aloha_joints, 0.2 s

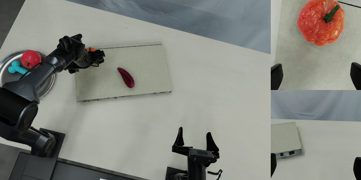R joints -20 1 0 3 19 1, 178 -251 196, 96 14 -24, 13 -99 -5, 100. L joints -15 94 -63 -1 51 -46, 339 218 128, 23 -5 -97, 57 -80 18, 91. Camera -1 6 953, 34 -1 -94, 28 -96 11
[-0.257, 1.641, -1.101, -0.024, 0.890, -0.797, 0.91, -0.345, 0.017, -0.005, 0.058, 0.329, 0.012, 1.00]

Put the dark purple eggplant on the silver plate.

[-0.468, 1.753, -1.283, -0.018, 0.990, -1.091, 0.92, -0.345, 0.017, -0.005, 0.058, 0.329, 0.012, 1.00]
